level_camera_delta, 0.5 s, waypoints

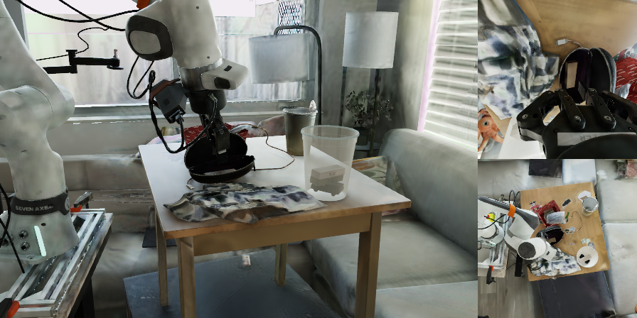R -42 254 894, 15 94 30, -36 -23 91, 32. Camera 327, 0 29 96, 100 0 0

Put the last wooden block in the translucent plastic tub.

R491503505503499497501
